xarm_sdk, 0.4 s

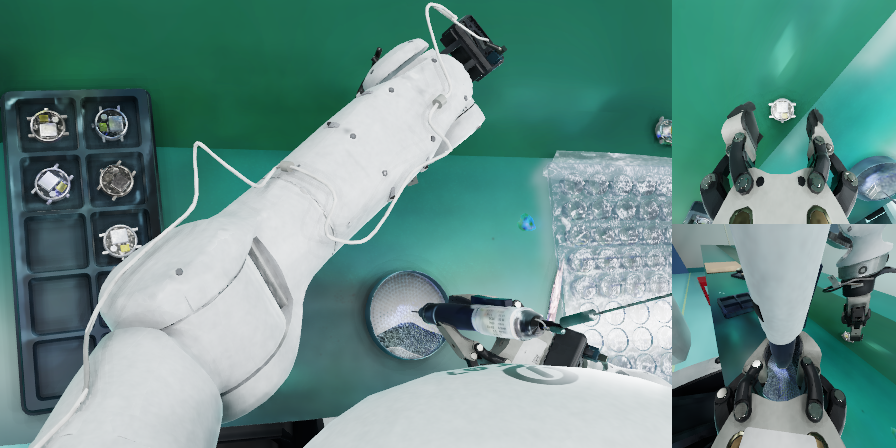R 187 -163 121, 53 85 -6, 85 -53 6, 29. L 437 -164 37, 26 -34 -91, -79 -61 0, 65. Camera 144 205 865, 18 -30 -94, -6 -95 30
right.set_servo_cartesian([187.0, -162.8, 120.5, 138.2, -85.0, 99.8])
right.set_gripper_position(204)
left.set_servo_cartesian([436.9, -163.7, 36.6, 179.9, -25.1, -52.3])
left.set_gripper_position(460)

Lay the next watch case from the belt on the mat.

right.set_servo_cartesian([187.0, -162.8, 120.2, 138.6, -85.0, 99.4])
right.set_gripper_position(0)
left.set_servo_cartesian([436.9, -163.3, 19.4, 180.2, -24.8, -52.4])
left.set_gripper_position(453)
